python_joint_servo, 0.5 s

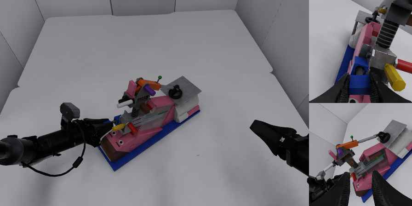R joints 8 34 -28 49 24 -3, 224 -198 321, 83 48 -28, 13 -66 -74, 25. L joints 3 109 -44 71 -61 -46, 389 152 135, 52 -80 -31, -74 -60 31, 21. Camera 7 37 688, 63 -5 -77, -8 -100 0
right.servo_j([0.132, 0.585, -0.492, 0.847, 0.410, -0.051])
right.gripper.move(0.025)
left.servo_j([0.051, 1.905, -0.771, 1.243, -1.073, -0.798])
left.gripper.move(0.021)

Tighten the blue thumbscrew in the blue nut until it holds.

left.servo_j([0.046, 1.899, -0.775, 1.239, -1.063, -0.029])
left.gripper.move(0.000)
